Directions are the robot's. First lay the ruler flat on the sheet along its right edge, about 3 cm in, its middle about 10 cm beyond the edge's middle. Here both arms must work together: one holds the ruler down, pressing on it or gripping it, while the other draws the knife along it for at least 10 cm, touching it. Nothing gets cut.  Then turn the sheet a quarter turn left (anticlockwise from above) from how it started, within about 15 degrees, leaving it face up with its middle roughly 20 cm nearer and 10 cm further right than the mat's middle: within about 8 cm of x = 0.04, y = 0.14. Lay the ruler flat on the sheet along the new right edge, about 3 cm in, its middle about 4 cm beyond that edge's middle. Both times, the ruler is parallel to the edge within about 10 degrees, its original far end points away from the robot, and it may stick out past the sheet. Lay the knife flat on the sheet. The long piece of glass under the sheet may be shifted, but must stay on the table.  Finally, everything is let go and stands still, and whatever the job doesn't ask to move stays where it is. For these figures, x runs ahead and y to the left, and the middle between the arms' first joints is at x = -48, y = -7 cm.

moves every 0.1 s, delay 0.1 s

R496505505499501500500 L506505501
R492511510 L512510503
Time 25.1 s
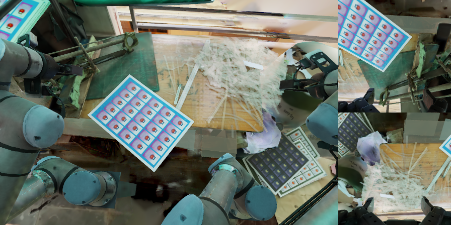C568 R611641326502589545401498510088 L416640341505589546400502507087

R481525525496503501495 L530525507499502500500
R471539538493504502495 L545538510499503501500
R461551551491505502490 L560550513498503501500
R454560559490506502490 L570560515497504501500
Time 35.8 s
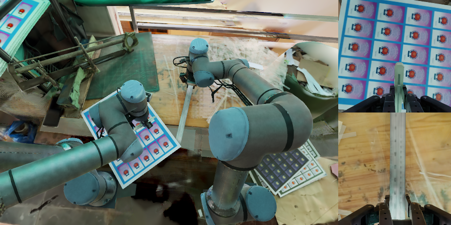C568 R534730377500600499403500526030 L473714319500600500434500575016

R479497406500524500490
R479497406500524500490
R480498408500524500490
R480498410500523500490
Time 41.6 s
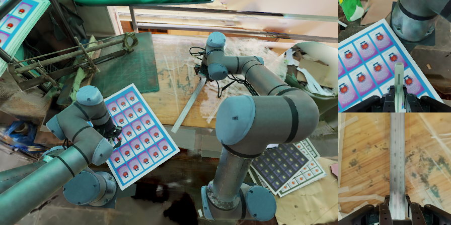C568 R554729390500600500414500551030 L434717300501597478400499493016

R506467509 L430507464489454505490
R504471506 L435507467490457505490
R502480504 L449505473492466504490
R501487502 L461504478493473503490
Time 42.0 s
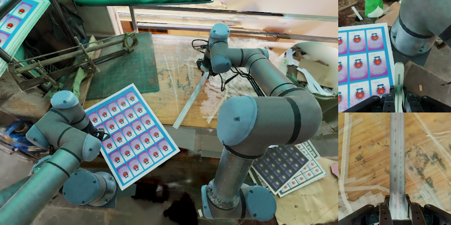C568 R556722393500600500414500551030 L417719292507595470410493456016

R500492501 L475503485495482502490
R500495501 L485502490497489501490
R500497501 L492502494498494501490
R500497501 L496502497499497500490
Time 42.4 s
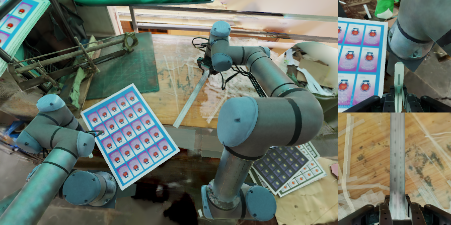C568 R556720393500600500414500551030 L410719288511594468420489442016

R500498500 L498501498
L499501498
hold
hold
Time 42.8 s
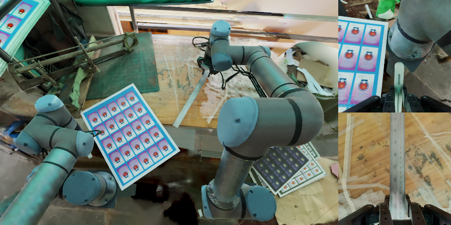C568 R556719394500600500414500551030 L409720287511594468421489440016

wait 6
L500505501
L500510501
L500522501
L500532501
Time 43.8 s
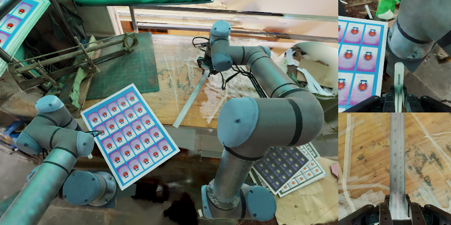C568 R556719393500600500414500551030 L409721287511594467421489440016

L501541501
L501547501
L501546500
L501544500
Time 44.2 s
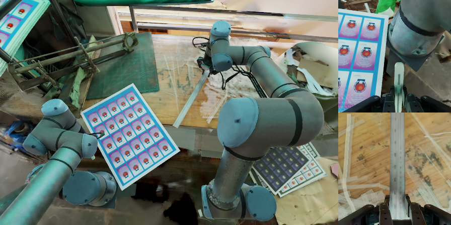C568 R556719393500600500414500551030 L409730287511594467421489440016

L500536500
L500529500
L502519500500500501490
L504512501
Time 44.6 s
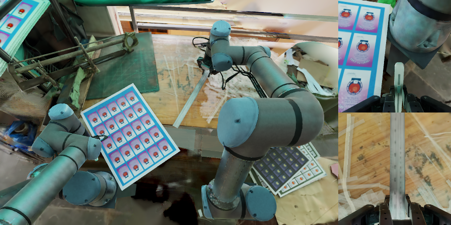C568 R556719393500600500414500551030 L410739287511594467421489440016

L510506501499500503490
L516503502498500504490
L524501499495498507490
L531499496493496509490
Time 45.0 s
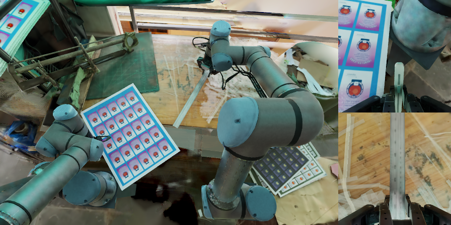C568 R556719393500600500414500551030 L412741287509594466421487441016

L537499494493494512490
L541498494494493515490
L544498495497492516490
L545498496500492517490
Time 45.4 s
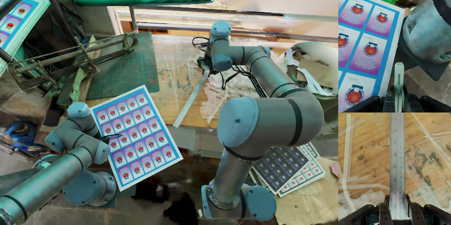C568 R556719393500600500414500551030 L421741286501592461426474438016

L545499498504491516490
L546500500507491515490
L546500503511491512490
L546501505514491510490
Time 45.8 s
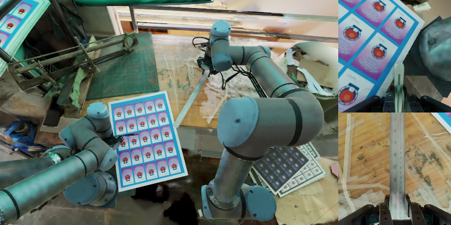C568 R556719393500600500414500551030 L430741286492592462433467433016

L545501507515491507490
L543502508516491505490
L536501508514493502490
L529501507511494501490
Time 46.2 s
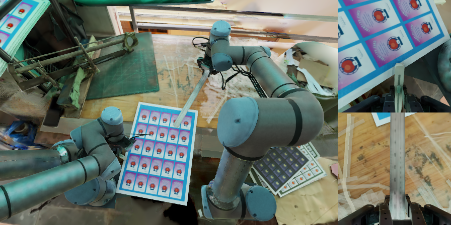C568 R556719393500600500414500551030 L441741288488595472441470425016

L520501505507496500490
L512500504504498500490
L507500502
L503500502
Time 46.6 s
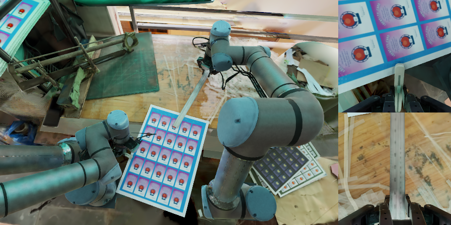C568 R556719393500600500414500551030 L447741289488597479444475421016

L502500501
hold
hold
hold
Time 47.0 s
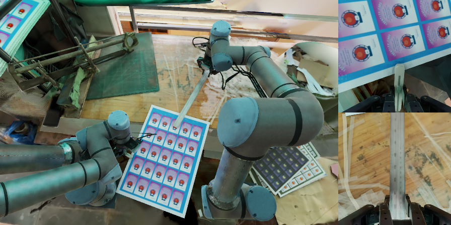C568 R556719393500600500414500551030 L447741289488597479444476421016

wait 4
R499500503500497500490 L499494500
R498501506500494500490 L499488500
R496502514500486500490 L497473500
R493504520499479500490 L497459500
R491505526499472500490 L497449501
R490506531500468500490 L497443501
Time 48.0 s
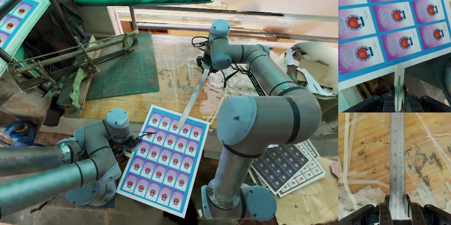C568 R555720397500600500408500540030 L447734289488597479444476421016

R489507533500465500490 L508450506503510498490
R488507535500464500490 L518459511505520497490
R488507535500463500490 L536474518509534495490
R488508535500463500490 L550487524512546493490
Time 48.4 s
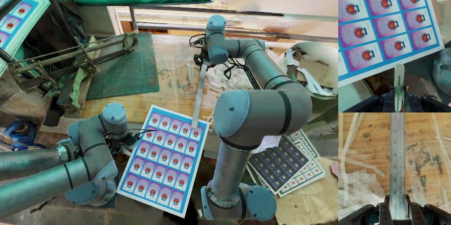C568 R552721404500600500401500516030 L449724291488598482438478424016

R489510532500462500490 L561496529514554492490
R490512530500462500490 L569502532515559492490
R491516525500470500490 L572505533515561492490
R493520521500478500490 L574507533516563492490
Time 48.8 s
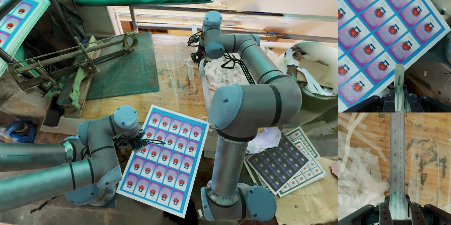C568 R550724413500600500402500481030 L464722299490600500409491460016

R494525515500487500490 L575507533516563492490
R496529510500493500490 L575507533516563492490
R497531506500496500490 L574508533516563492490
R498532503 L573509532516563492490
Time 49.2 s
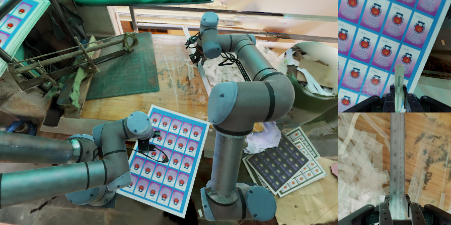C568 R548729416500600500404500471030 L480723306500599514400499504016

R499530501 L567510530516562492490
R499527500 L561512527516561492490
R499522499 L548515522512546494490
R499518499 L537518518509531496490
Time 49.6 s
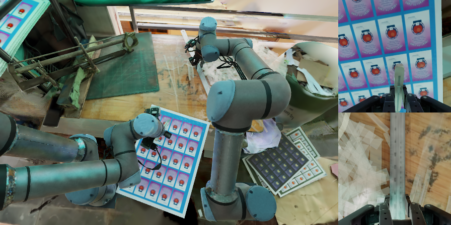C568 R548736417500600500405500470030 L498726315519595523419502558016

R499514499 L524522511505518498490
R499511499 L514525507503509499490
R500509499 L507525504501504500490
R500507499 L503525502
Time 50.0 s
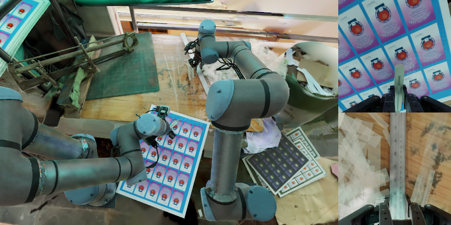C568 R548739416500600500405500470030 L504730318524594524428500569016

R500505499 L500521501
R500504499 L499518500
R499503499 L499513500
R499502499 L499510500
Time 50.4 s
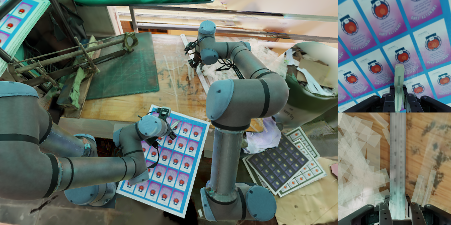C568 R548740416500600500405500470030 L504735318524594524429500570016

L499507500
L498505499
L498503499500500500524
L498502499500500500524
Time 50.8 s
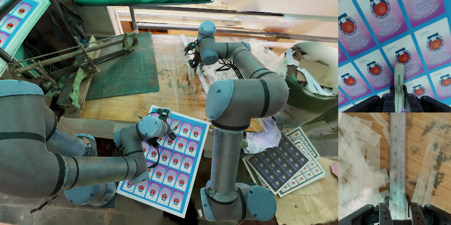C568 R548740416500600500405500470030 L505737318524594524429500570016

L498502499500500500524
L498502499500500500524
L499501500500500500520
L499501500500500500505
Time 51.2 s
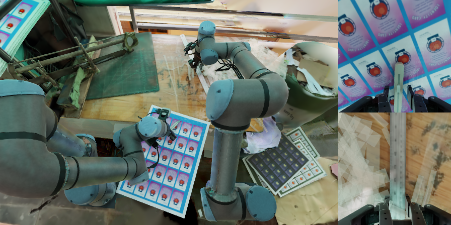C568 R548740416500600500405500470030 L504737318524594524429500570037

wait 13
L500494500
L500488500
L500472497
L499459494
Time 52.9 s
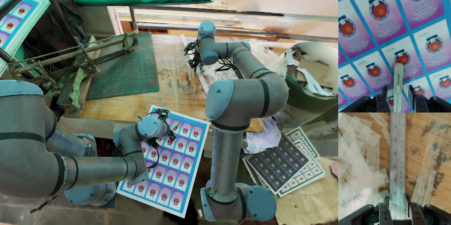C568 R548740416500600500405500470030 L504736318524594524429500570040

L495454475503504508500
L491453457506508515500
L486458435510512523500
L482463419512515529500
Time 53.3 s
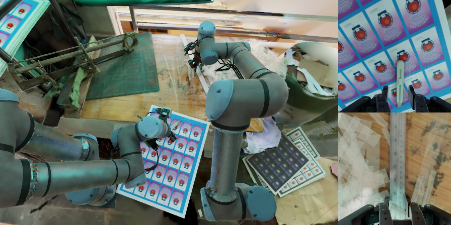C568 R548740416500600500405500470030 L503727313519595525431495572040

L480467409514517532506
L478468404515518534506
L477469402516519534508
L476469401516519535508
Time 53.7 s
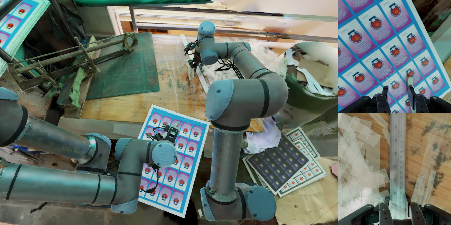C568 R548740416500600500405500470030 L499718288495594534448469579043

L474472404516519535506
L473476406516519535500
L471483413522521526500
L470488418526523516500
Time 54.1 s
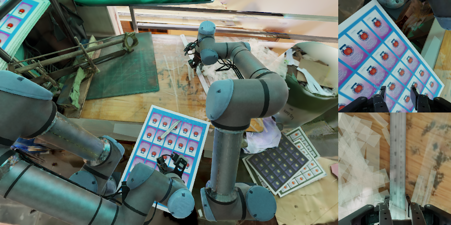C568 R548740416500600500405500470030 L495713268477586545470449581048

L468496426530527506500
L466503432533530499500
L464509437534532494500
L463513442535534492500
